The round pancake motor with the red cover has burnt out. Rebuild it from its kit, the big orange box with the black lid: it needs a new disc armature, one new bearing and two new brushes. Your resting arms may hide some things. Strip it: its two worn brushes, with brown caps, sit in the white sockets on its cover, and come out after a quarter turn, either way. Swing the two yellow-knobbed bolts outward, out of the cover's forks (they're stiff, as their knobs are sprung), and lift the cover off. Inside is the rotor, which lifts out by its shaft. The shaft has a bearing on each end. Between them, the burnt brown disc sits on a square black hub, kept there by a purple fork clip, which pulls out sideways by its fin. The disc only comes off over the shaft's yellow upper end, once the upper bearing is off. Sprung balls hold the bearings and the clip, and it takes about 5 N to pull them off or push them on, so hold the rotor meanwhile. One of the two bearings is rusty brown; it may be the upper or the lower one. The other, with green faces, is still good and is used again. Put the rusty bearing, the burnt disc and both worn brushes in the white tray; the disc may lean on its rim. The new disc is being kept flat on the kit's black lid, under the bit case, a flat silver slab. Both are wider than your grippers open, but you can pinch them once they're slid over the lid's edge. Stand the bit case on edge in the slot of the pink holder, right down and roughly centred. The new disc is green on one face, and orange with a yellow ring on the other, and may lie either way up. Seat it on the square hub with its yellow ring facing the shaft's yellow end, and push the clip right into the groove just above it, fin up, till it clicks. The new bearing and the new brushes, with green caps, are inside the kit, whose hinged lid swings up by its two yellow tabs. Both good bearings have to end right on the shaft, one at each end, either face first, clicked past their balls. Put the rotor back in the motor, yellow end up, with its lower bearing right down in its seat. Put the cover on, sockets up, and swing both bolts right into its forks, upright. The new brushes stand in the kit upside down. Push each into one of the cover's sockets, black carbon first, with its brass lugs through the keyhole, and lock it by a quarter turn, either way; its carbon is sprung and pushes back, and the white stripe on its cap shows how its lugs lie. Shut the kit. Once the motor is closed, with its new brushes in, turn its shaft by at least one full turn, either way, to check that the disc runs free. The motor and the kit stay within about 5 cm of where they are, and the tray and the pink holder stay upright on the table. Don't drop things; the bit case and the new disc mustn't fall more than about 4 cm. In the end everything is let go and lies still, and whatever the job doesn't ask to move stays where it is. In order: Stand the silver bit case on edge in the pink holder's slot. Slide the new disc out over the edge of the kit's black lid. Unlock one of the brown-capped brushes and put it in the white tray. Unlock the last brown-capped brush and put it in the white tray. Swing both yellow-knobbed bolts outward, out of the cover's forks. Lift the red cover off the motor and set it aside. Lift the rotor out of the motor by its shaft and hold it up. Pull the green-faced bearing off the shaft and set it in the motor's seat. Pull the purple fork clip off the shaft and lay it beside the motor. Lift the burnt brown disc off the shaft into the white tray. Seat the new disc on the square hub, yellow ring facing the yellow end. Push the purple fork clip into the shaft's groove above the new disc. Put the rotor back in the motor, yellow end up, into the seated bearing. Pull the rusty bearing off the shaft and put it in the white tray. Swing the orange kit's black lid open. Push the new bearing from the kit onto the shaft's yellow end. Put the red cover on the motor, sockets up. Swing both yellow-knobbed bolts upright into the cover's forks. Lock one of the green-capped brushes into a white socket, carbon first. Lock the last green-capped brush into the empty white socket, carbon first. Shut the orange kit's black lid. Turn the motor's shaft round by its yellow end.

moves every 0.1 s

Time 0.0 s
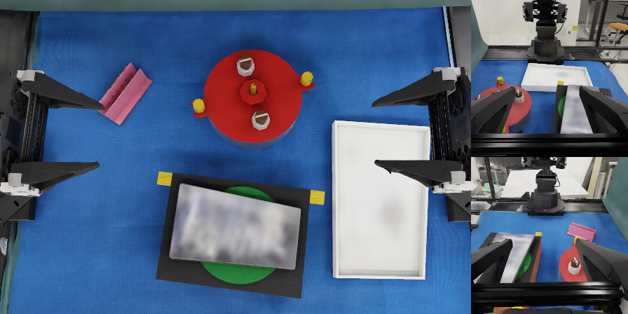C579 R546629284400507501501497600069 L458624282600508498499497400069

R493510494498498488493 L498503495507503504494
R486519489496497477493 L497506491514505507494
R482522483496496470490 L496510491520506510491
R483520480495496469493 L496509493521505511494
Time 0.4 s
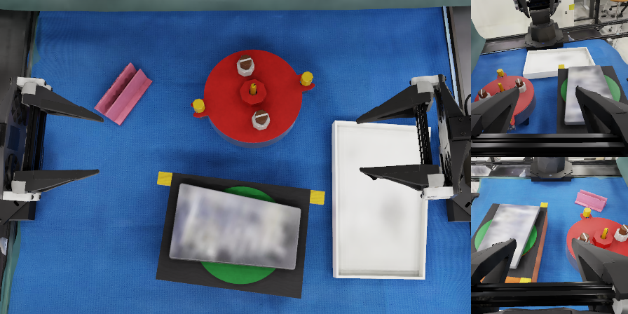C579 R542636281406535498498501600059 L456630279598520495492514401060

R485519478496498469490 L496509494522503511491
R486519477497498469493 L496510495520503510494
R490509484499498481500 L498503496517501505500
R491509483499500481493 L499507495520501504493
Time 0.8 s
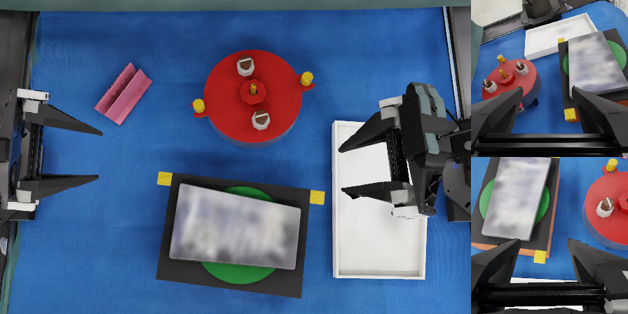C579 R539644275424565495499506600049 L454636278594533497486531406051

R489511479499501477493 L500511494526502506493
R489517472499501471492 L501519490531502505491
R489517470500502470495 L502524488532501503494
R490517469500503470500 L502530484534502499491
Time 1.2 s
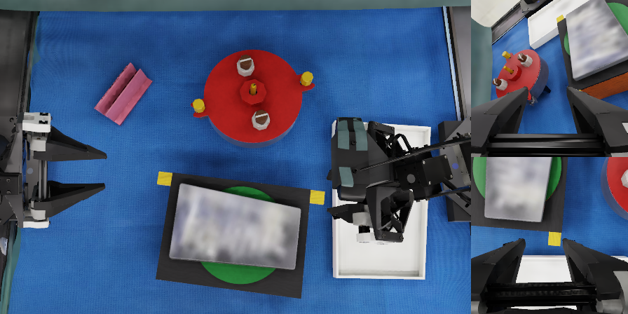C579 R535652267453588496504507600041 L453645273592539507481560422040

R491516468501504470500 L501535484536501496494
R491516467501505470500 L500534485536501492495
R492516466501505470500 L499532487534502489500
R494519472501503477500 L498530490531503489500
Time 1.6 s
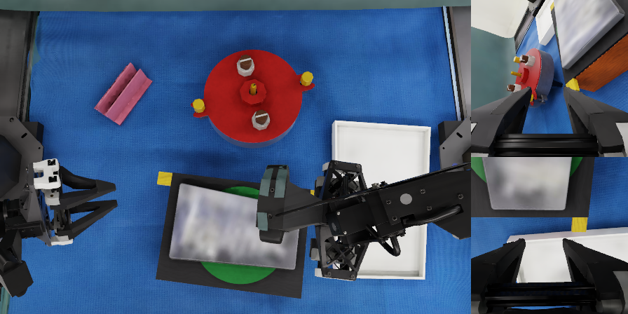C579 R533660256490600500512501599040 L453660267594528519484587452034

R496521479501502484500 L497528492529503489500
R496517487500501493500 L496527492526504490500
R498512493 L496526491524504490500
R497502496 L494526492523505489500
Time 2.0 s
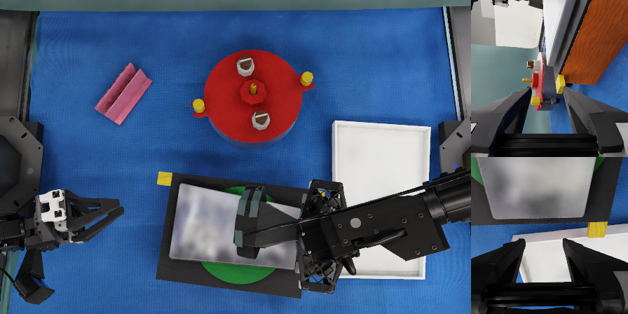C579 R531668253502600501514499599040 L452672264597512521492598483034

R498497496 L493526492522506489500
R500495498 L495515495513505492500
R501494497 L498503498505502495500
R501494497 L500496501500500496500
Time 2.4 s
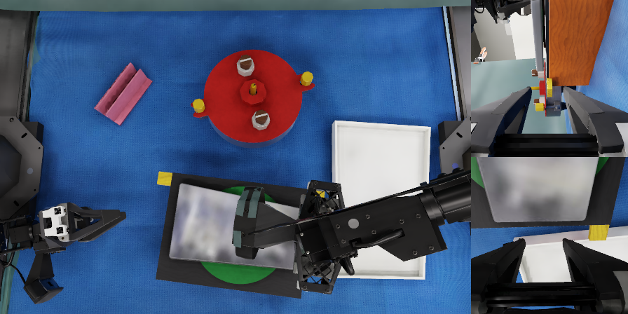C579 R531669252502600501514499599040 L450679263598503517497600500034

R501494498 L500494501499499497500
R500494498 L500493501
R501494498 L500494501
R501495499 L500494501
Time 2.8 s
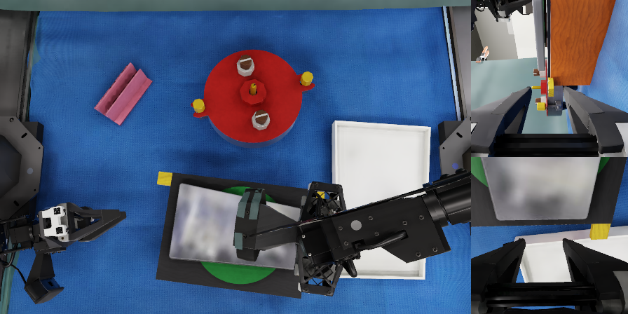C579 R531668252501600500513500599040 L450678263598501518499600500034

R500497500 L500495500
L500497500
hold
hold
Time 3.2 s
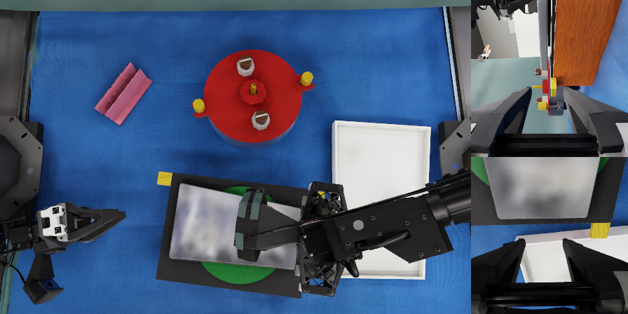C579 R531667252500600500513500599040 L450678263598500518500600499034

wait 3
R501508500
R501517500
R496517500500501501500
R491515499
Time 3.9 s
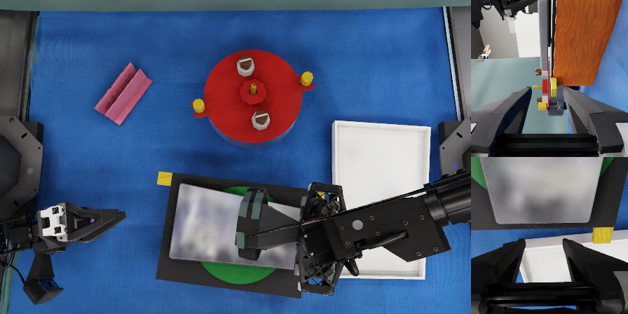C579 R531670252499600500514500599040 L450678263598500518500600499034

R486511500
R482507502
R480503503
R479503505
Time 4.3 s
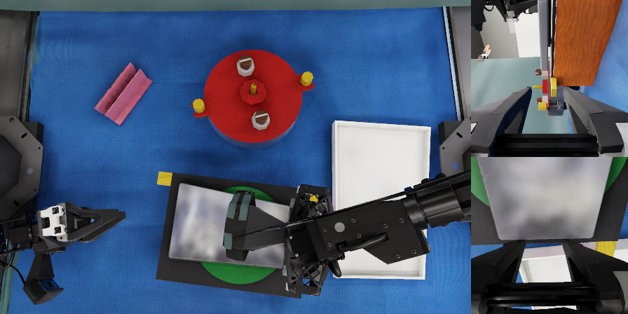C579 R527672251500600500515500599040 L450678263598500518500600499034

R479502504
R478502505
R477502505
R477502505
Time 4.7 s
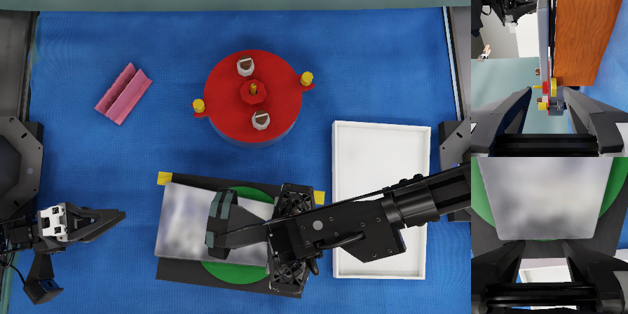C579 R521672252500600500514500599040 L450678263598500518500600499034

R477503506
R478502506
R478503506
R479502506
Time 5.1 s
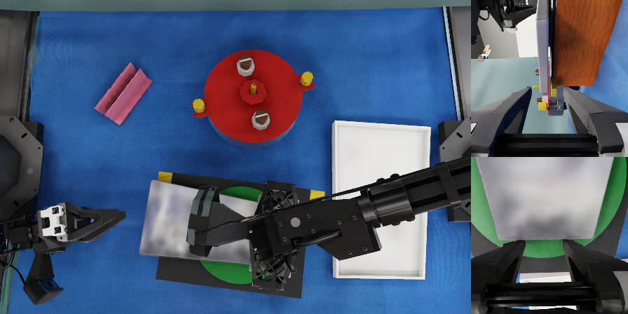C579 R515673253500600500515500599040 L450678263598500518500600499034

R485502505
R490502505
R493502504
R494501504
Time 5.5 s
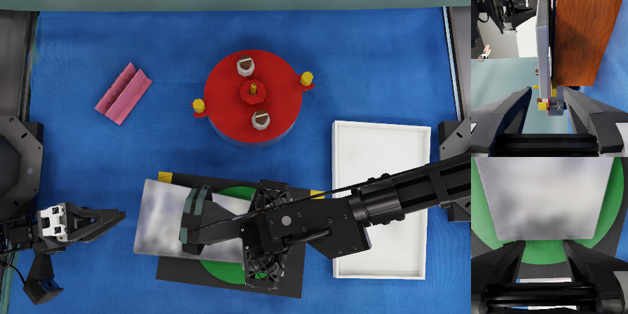C579 R513673253500600500515500599040 L450678263598500518500600499034

R497486503
R499471502
R504465501
R506462500
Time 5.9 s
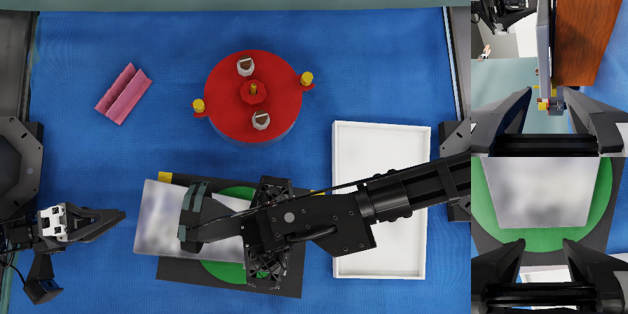C579 R514666254502600501515499599040 L450678263598500518500600499034

R503473499
R501485499
R499492499
R499494499
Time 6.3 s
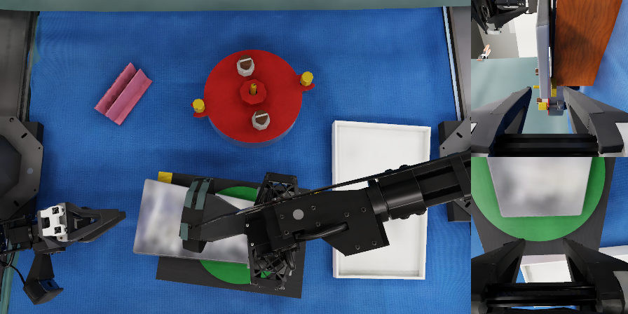C579 R515663254501600500515499599040 L450678263598500518500600499034

R498492498
R498493499
R499495499
R499496499
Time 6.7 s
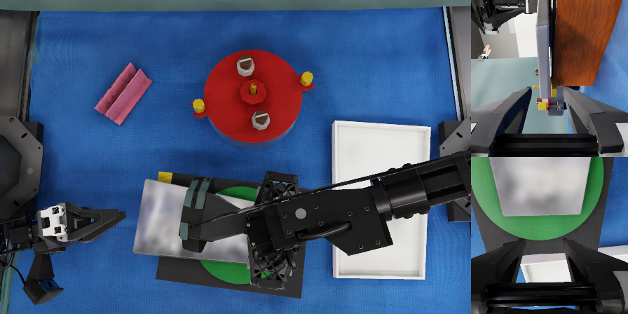C579 R515661254500600500515500599040 L450678263598500518500600499034

hold
hold
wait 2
L508498500
L515497499499500499500
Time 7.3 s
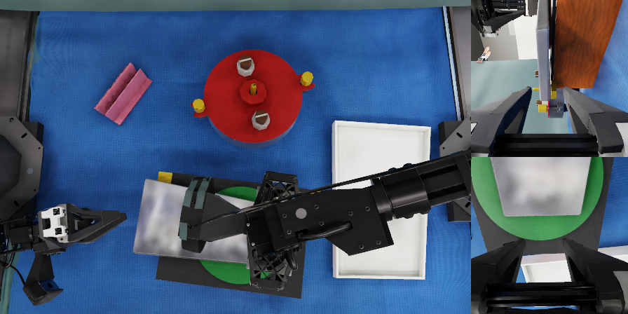C579 R514661254500600500515500599040 L452677262599501517500600499034

L521496501
L522496500
L515497499
L514497497
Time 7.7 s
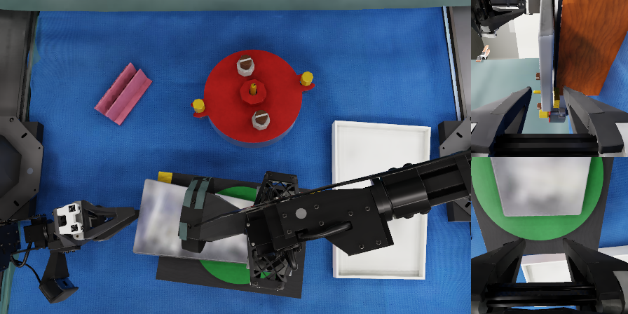C579 R514661254500600500515500599040 L457677263598500518500600498034

L514498496
L515498498
L511498500
L510498498
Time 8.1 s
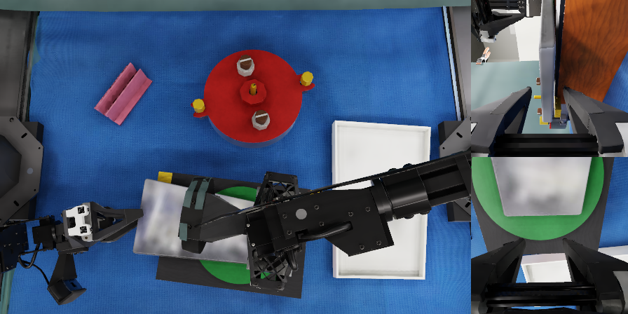C579 R514661254500600500515500599040 L461676263598500518500600498034

L510499499
L511500499500500500500
L511499499
L511499499
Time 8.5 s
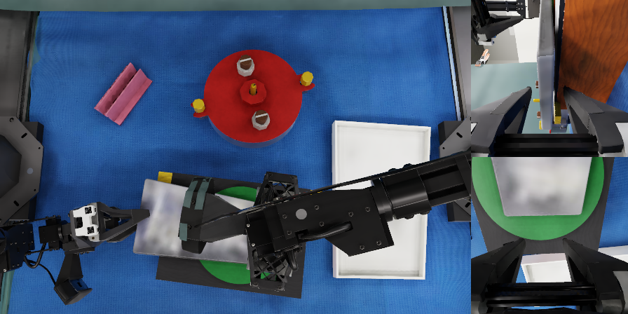C579 R514661254500600500515500599040 L464677262598500517500600499034

L508499498
L505498498
L504498498
L503498499
L503498499
L503498499
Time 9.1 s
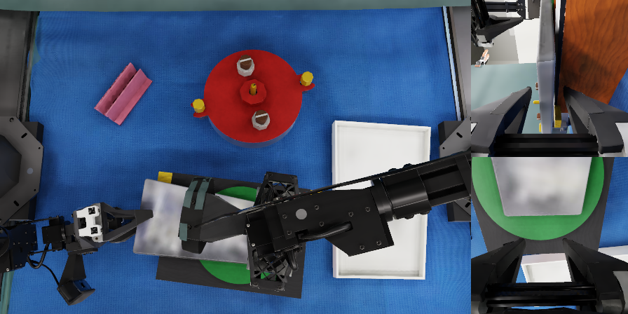C579 R514661254500600500515500599040 L465676262599500517500600499034

L503498499
hold
hold
hold
hold
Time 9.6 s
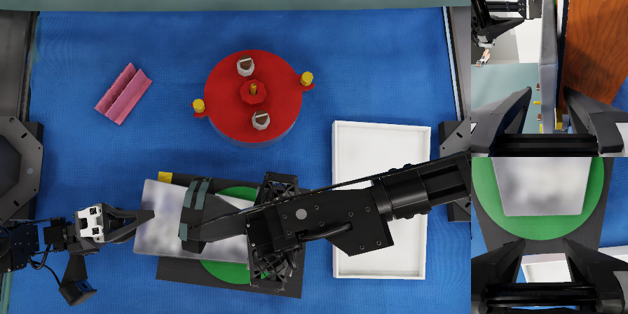C579 R514661254500600500515500599040 L465676262598500518500600498034

L500500500501500501466
L500500500501500501466
L500500500500500500480
L499500500500500500488
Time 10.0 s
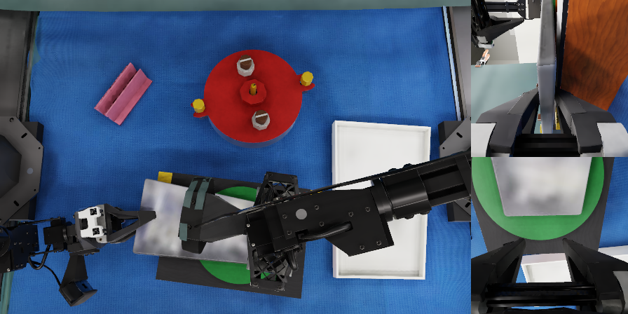C579 R514661254500600500515500599040 L465676262598500518500600499013

L499501500500500500487
L499501500500500500487
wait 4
L499489501
L498478502501500501490
L498469503
L498467504500499500490
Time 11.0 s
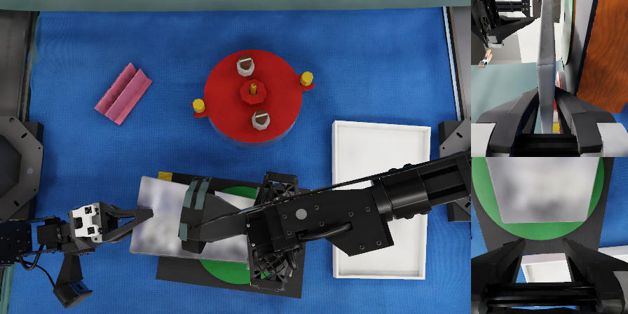C579 R514661254500600500515500599040 L465669263598501518499600500013

L496472514501495500490
L494476524502491500490
L491484533504486500490
L489489540504483500490
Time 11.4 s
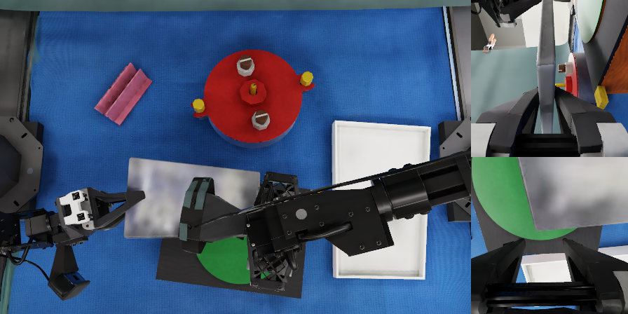C579 R514661254500600500515500599040 L463662270595500530499600502013

L490493534504486500490
L489493535503485500490
L488492538504483500490
L491493530503486500490
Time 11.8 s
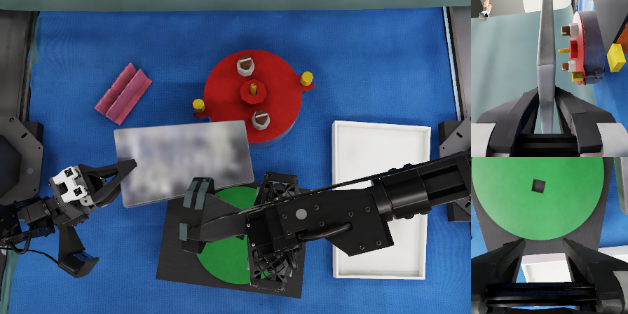C579 R514661254500600500515500599040 L460660282588500547498600505013

L491492530502485500490
L490491531502482499490
L489491535501479499490
L489491536500477499490
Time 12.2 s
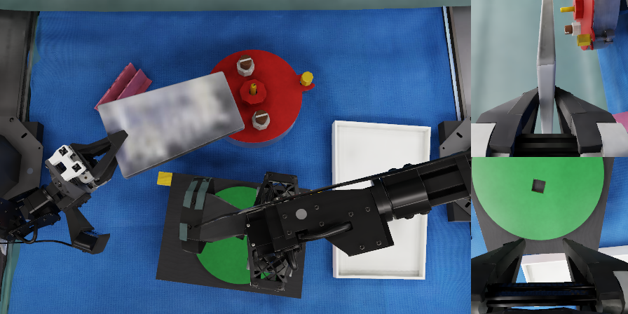C579 R514661254500600500515500599040 L456659294575499566495600507013

L490491533499477499490
L490491530498478498490
L491492527497478498490
L493492525497478498490
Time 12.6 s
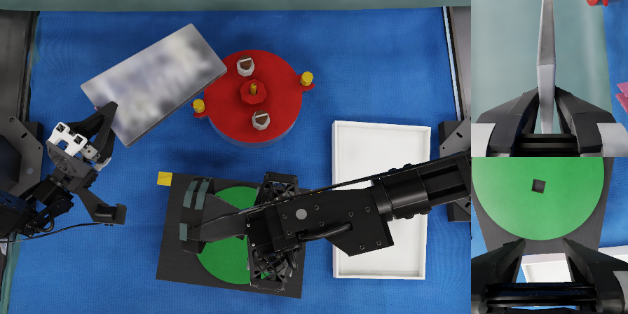C579 R514661254500600500515500599040 L452657305554501584494600503013

L494492523496478497490
L495492522495479496490
L495492521495479496490
L495492520494479496490
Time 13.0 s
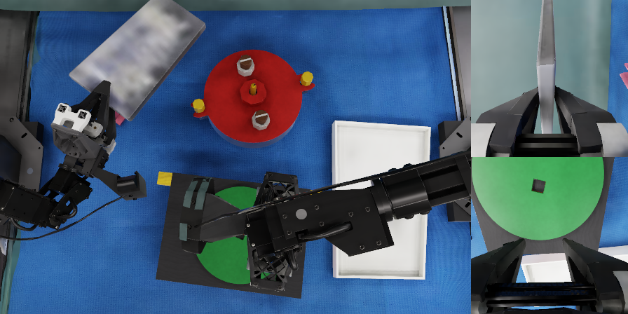C579 R514661254500600500515500599040 L449655313530505595497600496013

L496492518494480496490
L497491517493480495490
L498490517493480494490
L498490517493480494490
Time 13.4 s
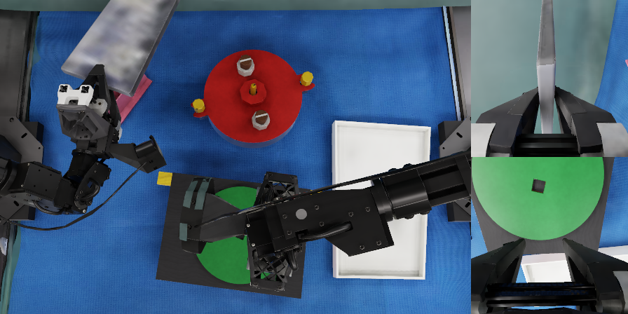C579 R514661254500600500515500599040 L446654319505513599503599487013

L499489516492480493490
L500488515492481493490
L500486514491481492490
L501486513491482492490
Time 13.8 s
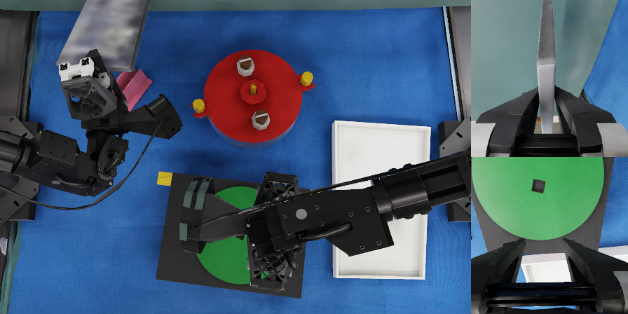C579 R514661254500600500515500599040 L444652324481524595514597478013

L501484513491482491490
L501483513491483491490
L501481511490483490490
L501481509489484490490
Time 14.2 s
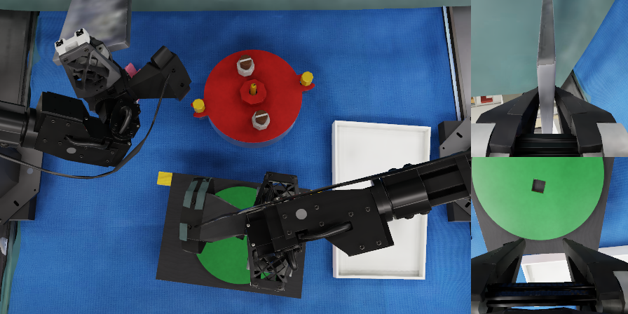C579 R514661254500600500515500599040 L443649327463538584527592470013

L500480507488485490490
L499478506488485490490
L499477503487486490490
L498477500486487489490
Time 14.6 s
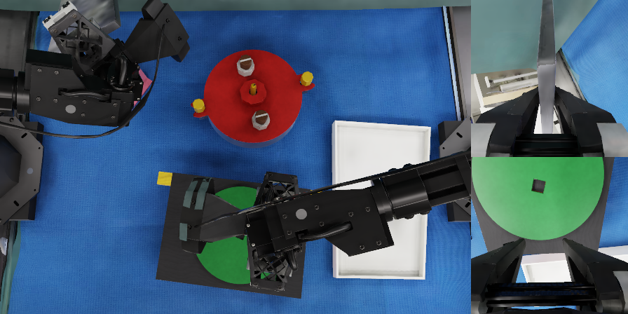C579 R514661254500600500515500599040 L441644327451555568541583462013

L497479496484490490490
L496479493483491490490
L496481491483492491490
L496482489482493491490
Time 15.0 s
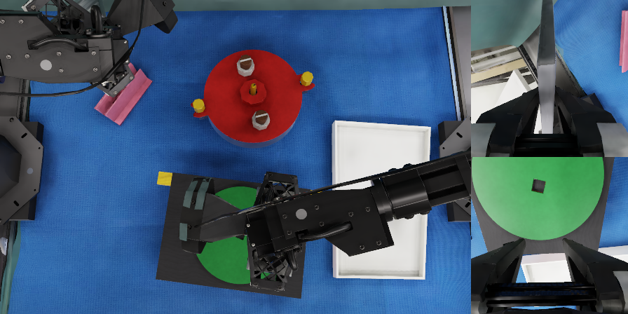C579 R514661254500600500515500599040 L438640323448572546552569450013

L497485489482494491490
L498487489482494491490
L500488492482494490490
L502489494482494489490
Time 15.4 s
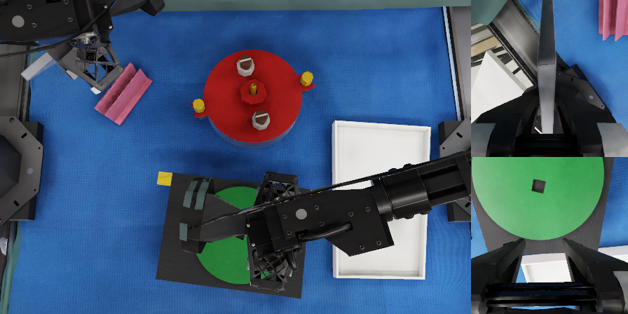C579 R514661254500600500515500599040 L437637318451584522561551440013

L504490498482493488490
L507491500483493488490
L509490504484492487490
L511491506485492487490
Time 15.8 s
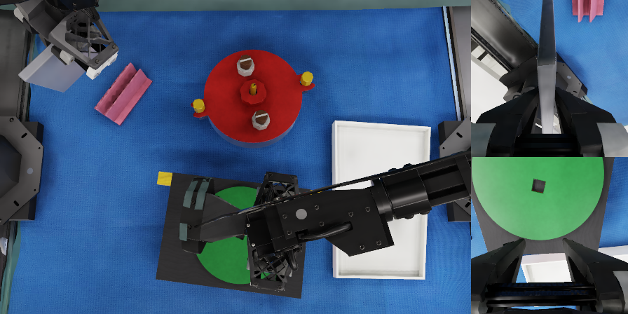C579 R514661254500600500515500599040 L437636316460592497573530438013

L514490511486492485490
L515490514486492484490
L512492512492495488490
L509496512495495490490
